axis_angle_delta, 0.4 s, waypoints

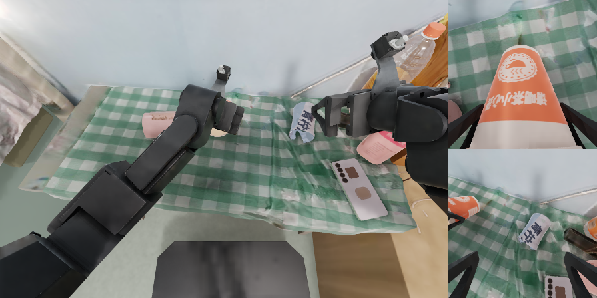R 486 -200 226, 72 19 -67, 26 -97 0, 99. L 564 39 94, 49 -16 -86, -35 -94 -2, 87. Base. Camera 220 23 521, 50 0 -87, 0 -100 0

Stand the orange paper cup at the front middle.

right position: 0.0 0.0 0.0
left position: -2.2 1.0 0.9; rotation: 0.29 0.95 -0.13 15.4; gripper: 8.1
base: 0.0 0.0 0.0
